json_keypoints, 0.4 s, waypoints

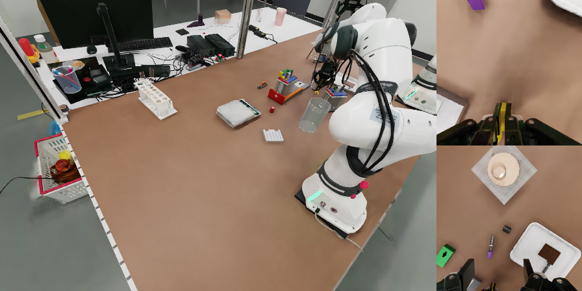R 534 -347 311, 0 0 -100, -76 -64 0, 66. L 409 -116 18, 2 -1 -100, -85 -53 -1, 9. Camera 4 1103 672, 47 -47 -75, -64 -76 8
{"right": {"points": [533.8, -347.0, 430.6, 566.7, -319.5, 310.6, 500.8, -374.9, 310.7]}, "left": {"points": [406.9, -115.3, 137.7, 396.8, -123.8, 17.5, 421.0, -108.5, 17.8]}}

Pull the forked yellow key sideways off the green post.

{"right": {"points": [534.3, -347.9, 430.8, 567.1, -320.0, 310.7, 501.2, -376.0, 310.8]}, "left": {"points": [406.2, -114.1, 137.9, 398.0, -121.0, 17.8, 417.1, -108.9, 18.0]}}
